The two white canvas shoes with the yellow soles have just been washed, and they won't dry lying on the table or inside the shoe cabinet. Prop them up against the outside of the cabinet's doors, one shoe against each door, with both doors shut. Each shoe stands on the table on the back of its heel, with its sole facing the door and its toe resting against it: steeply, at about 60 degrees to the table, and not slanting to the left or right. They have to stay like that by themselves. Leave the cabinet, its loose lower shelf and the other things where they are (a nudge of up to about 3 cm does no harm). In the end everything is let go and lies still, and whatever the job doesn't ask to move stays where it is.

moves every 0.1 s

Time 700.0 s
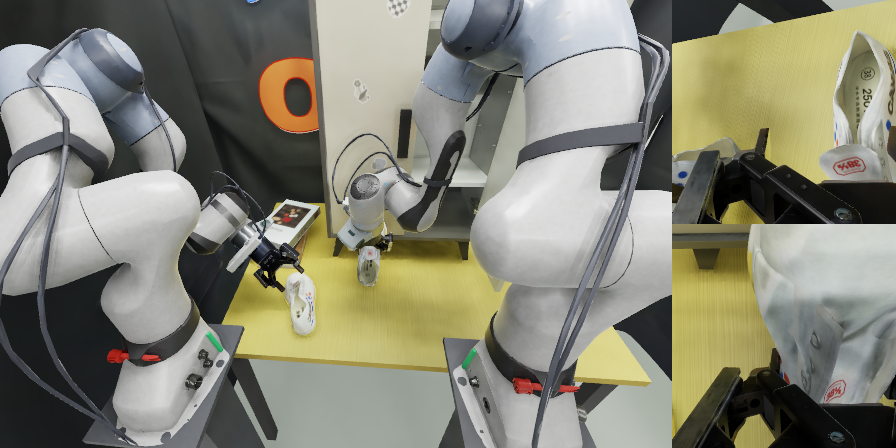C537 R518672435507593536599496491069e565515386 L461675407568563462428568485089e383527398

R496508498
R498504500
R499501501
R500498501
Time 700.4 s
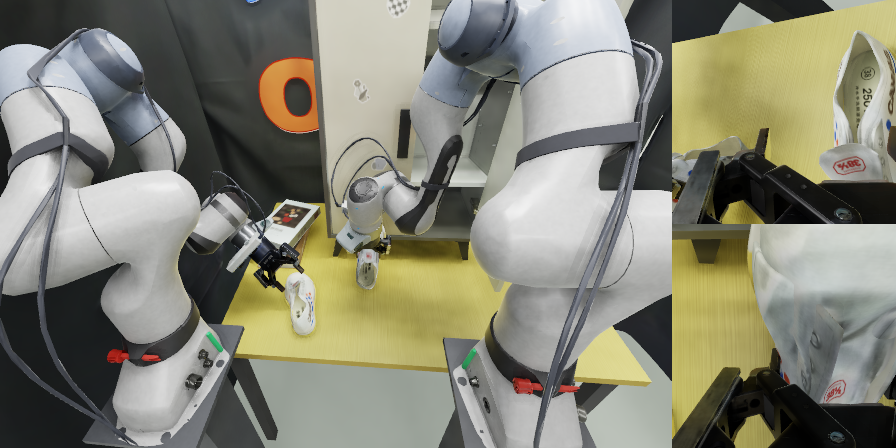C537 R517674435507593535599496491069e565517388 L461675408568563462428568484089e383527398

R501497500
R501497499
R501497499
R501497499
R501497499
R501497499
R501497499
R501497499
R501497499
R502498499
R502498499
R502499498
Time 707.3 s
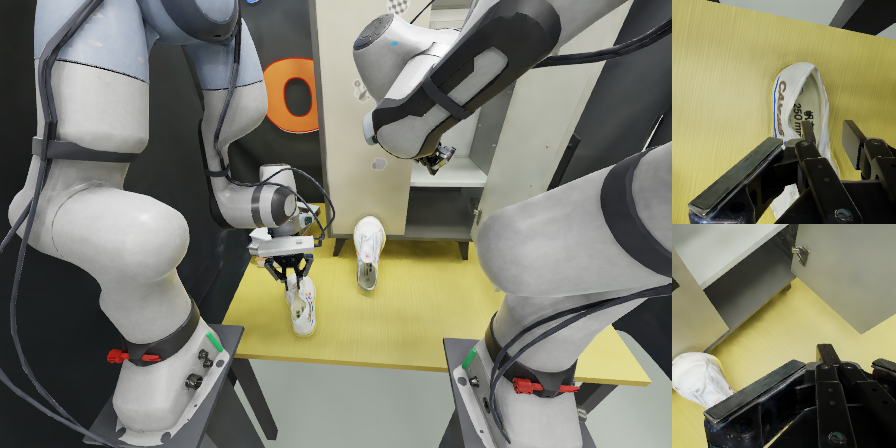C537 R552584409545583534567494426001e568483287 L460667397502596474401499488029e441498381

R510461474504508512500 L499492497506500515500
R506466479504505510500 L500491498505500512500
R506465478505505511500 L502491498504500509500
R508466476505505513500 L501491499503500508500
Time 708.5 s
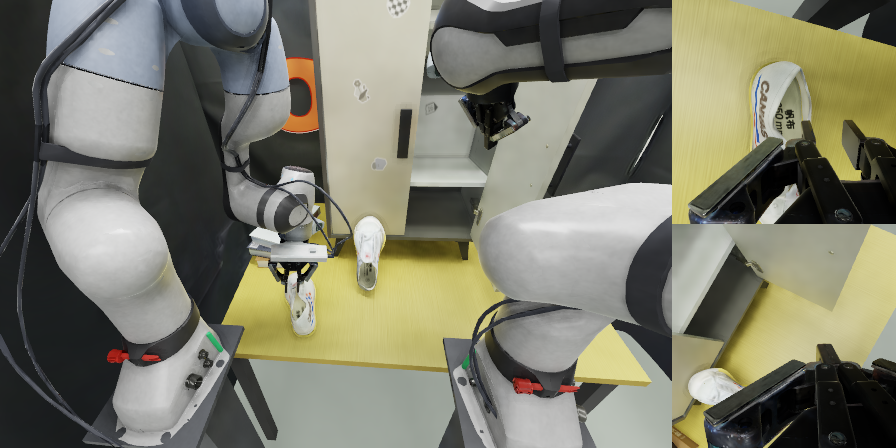C537 R571561389532590530543515411001e583510253 L460667396485597479403482487029e454498372

R515463477506505516500 L503494502
R511467483505503514500 L502496501
R514464484506503515500e508533483
R517462484506504515500e506530485
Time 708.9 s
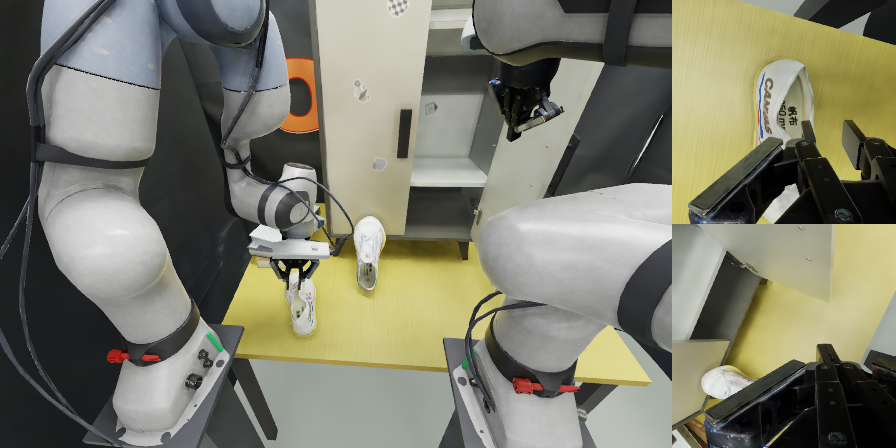C537 R577554383524592532535522409001e585520247 L461665396485597479403482487029e453497371

R521458482506505517500 L498502499
R517463486506503514500 L498502499
R520462488506503514500 L498502499
R523461488507503515500 L498502499
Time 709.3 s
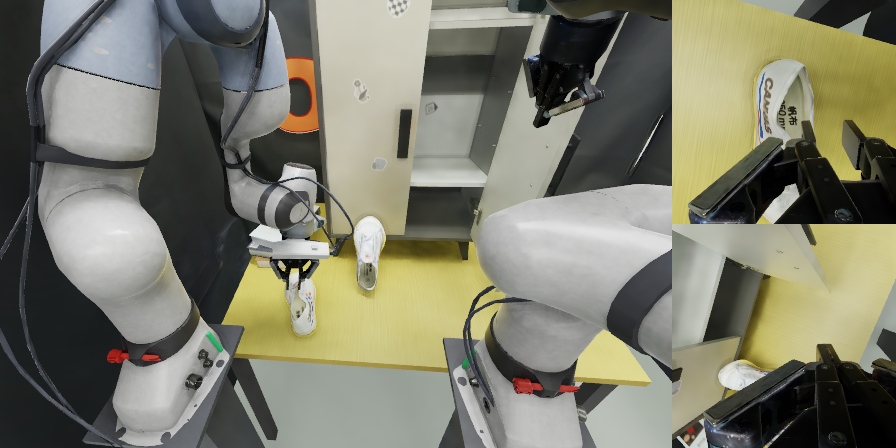C537 R583548378516593534527529408001e586526244 L461665396485597479403482487029e453497371

R528458488507503516500 L498502499
R523464490506502514500 L498502499
R525463494507501514500 L499501499
R528463497507501515500 L499501500
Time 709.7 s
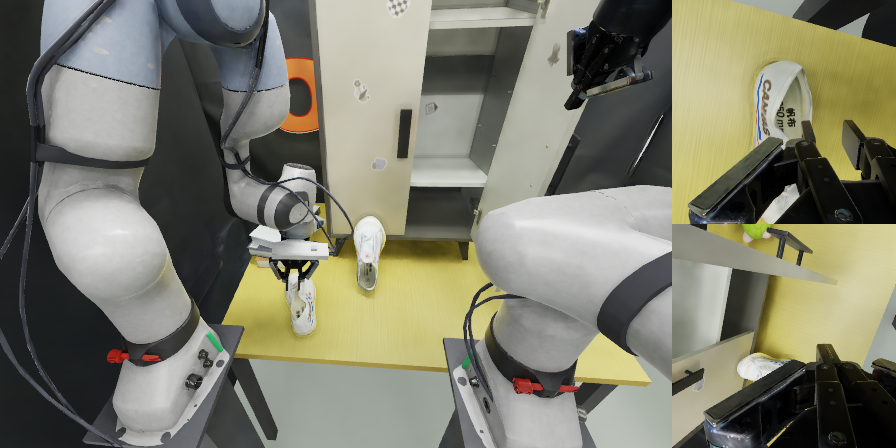C537 R592539375505592538518537409001e585530243 L461665396485597479403481487029e453497371

R533460499508500517500
R527466499506500514500
R529467505507498513500e507488506
R531467512507497513500e511483510
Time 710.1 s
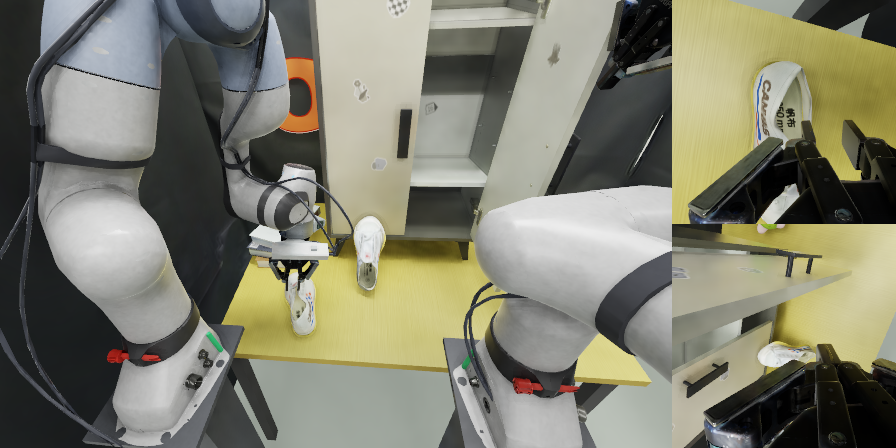C537 R600532375494590544513544411001e587531243 L461665396484597479403481487029e453497371

R536466518508496514500
R529470518506497512500
R528472526506496511500
R527472534507494511500
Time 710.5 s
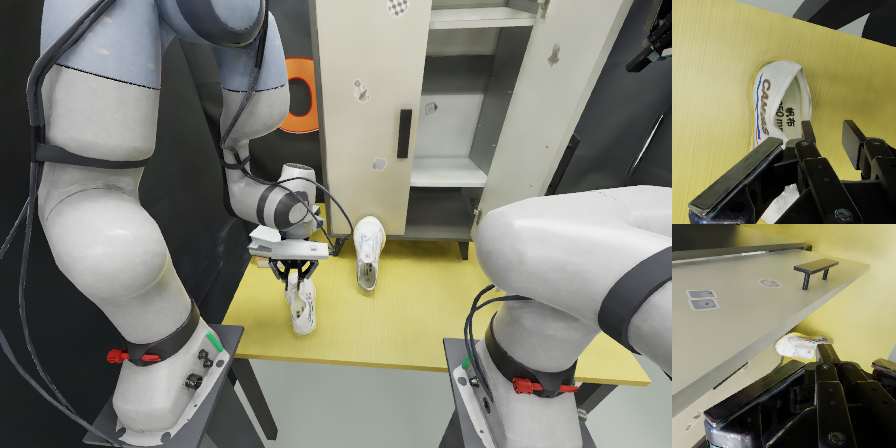C537 R609527378484585549511551415001e590529245 L460665396485597479403482486029e453497371

R530470541508492511500
R524474535506493510500
R522476537506493509500
R520478537506493507500
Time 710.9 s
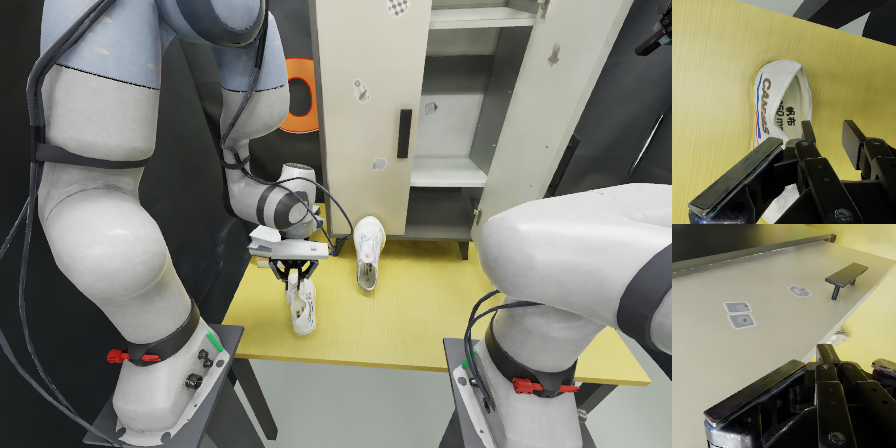C537 R616524386475581553512557419001e599525249 L460665396485597479403482486029e453497371

R519479537506493506500
R518481534505494506500
R516482530505495505500
R513484525504496504500
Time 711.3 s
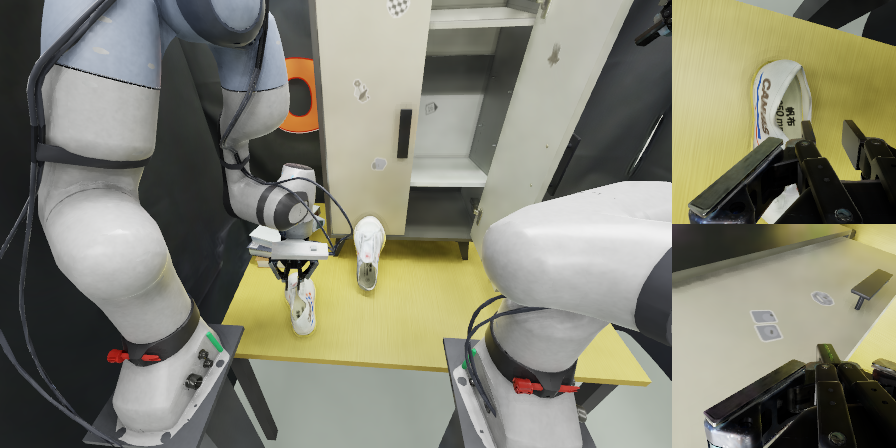C537 R620522393469577555515561422001e605522254 L460665396485597479403482486029e453497371

R512485522503497504500
R511486520503497504500
R510486520503498503500
R510486520503498503500
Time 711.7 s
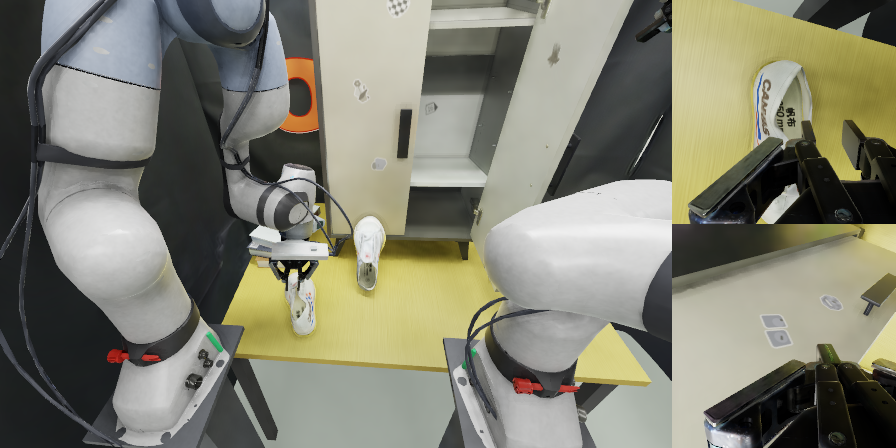C537 R621521395467576555517563424001e608522256 L460665396485597479403482486029e453497371

R509486520503498503500
R510487521503498503500
R509488519502498503500
R508488516502499503500
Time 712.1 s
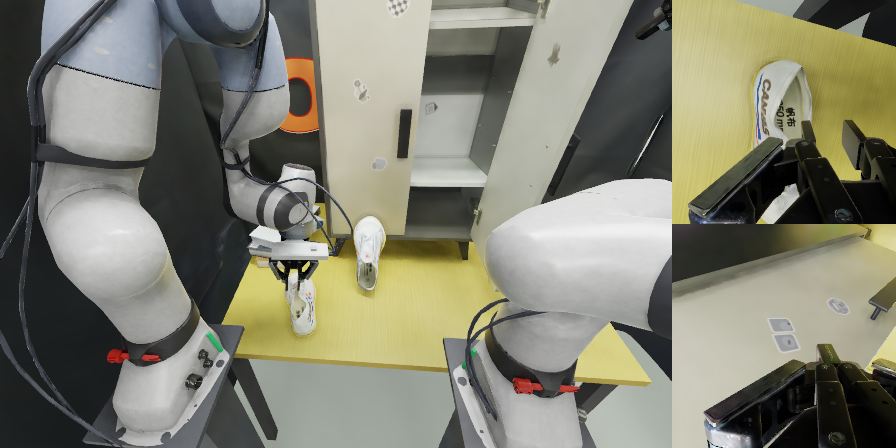C537 R622520398465575556518564425001e610521257 L460665396485597479403482486029e453497371

R506488514501499503500
R506488512501500503500
R506489512
R506490512
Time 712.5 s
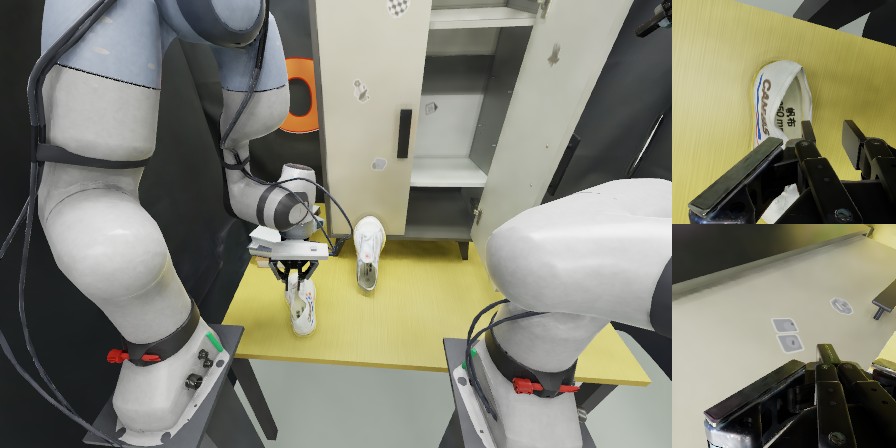C537 R623519399464574556517565426001e611520258 L460665396485597479403482487029e453497371

R505491511
R503494508
R502497505
hold
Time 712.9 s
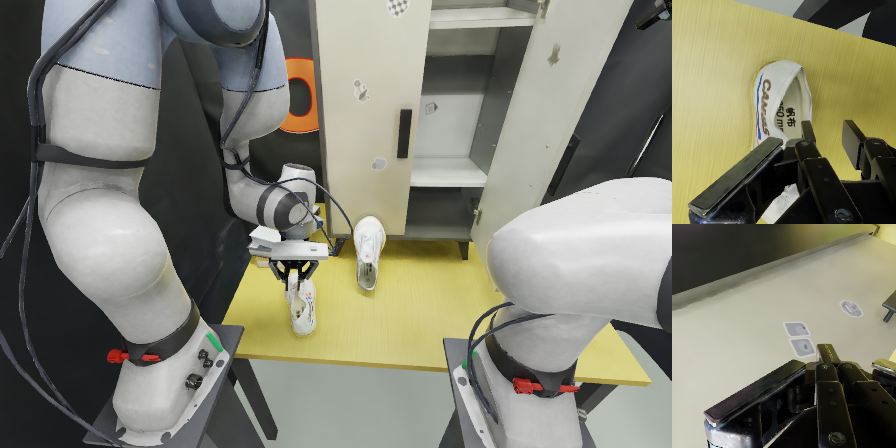C537 R624517402463574556516565426001e612518261 L460665396485597479403482487029e453497371

hold
R499501497
R499501497
R499501497
R499501497
R499501497
R499501497
R499501497
R499501497
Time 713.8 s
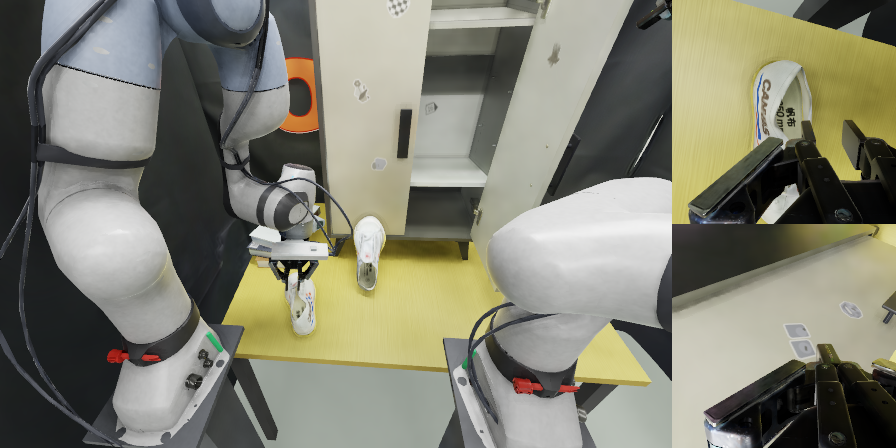C537 R624517402463574556516565426001e612517261 L460665396485597479403482487029e453497371

R498501498
R497501498
R497501499
R497501499
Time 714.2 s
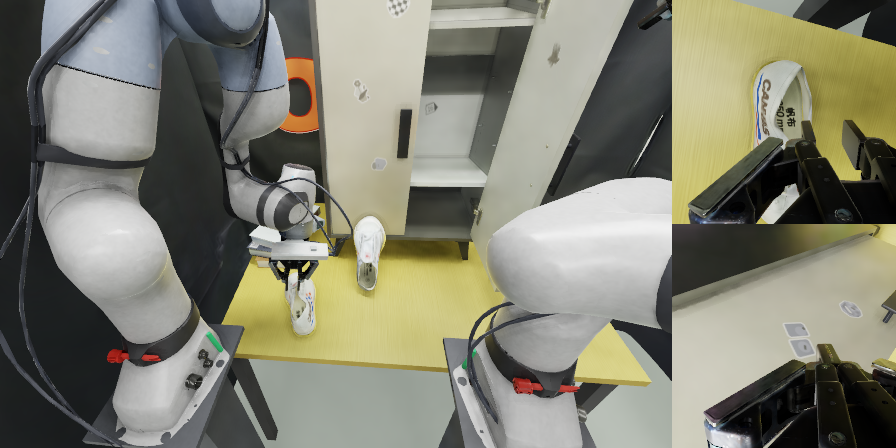C537 R624517401463574557516565426001e612518261 L460665396485597479403482487029e453497371

R498501499
hold
hold
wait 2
R493499501 L499506500
